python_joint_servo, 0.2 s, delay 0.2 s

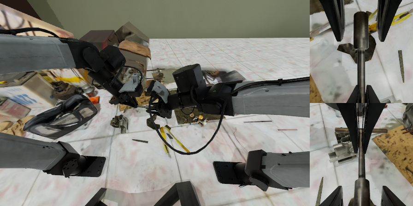R joints 51 85 49 1 -25 -16, 208 38 160, 15 84 -52, 99 -17 0, 40. L joints -29 87 69 -61 32 67, 219 107 159, -11 -55 -83, -99 17 2, 8. Camera -13 4 464, 62 4 -78, 4 -100 -2
right.servo_j([0.891, 1.489, 0.856, 0.018, -0.430, -0.284])
right.gripper.move(0.040)
left.servo_j([-0.505, 1.513, 1.208, -1.062, 0.557, 1.173])
left.gripper.move(0.008)

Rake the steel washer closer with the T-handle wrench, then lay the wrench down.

right.servo_j([0.892, 1.489, 0.845, 0.030, -0.430, -0.284])
right.gripper.move(0.000)
left.servo_j([-0.505, 1.513, 1.208, -1.061, 0.556, 1.173])
left.gripper.move(0.000)
